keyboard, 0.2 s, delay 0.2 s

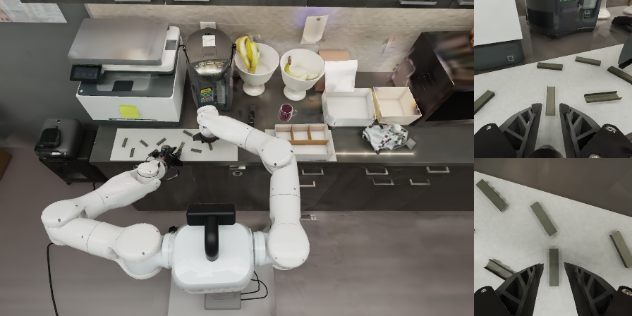R -107 1130 704, -8 96 25, 95 0 30, 21. L -256 1136 657, 29 53 80, 94 0 -34, 20. Camera 1167, 2 88 48, 100 -2 0

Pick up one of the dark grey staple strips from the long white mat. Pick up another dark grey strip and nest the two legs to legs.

R> a1 f9 w4 x1 L> d1 f9 w2
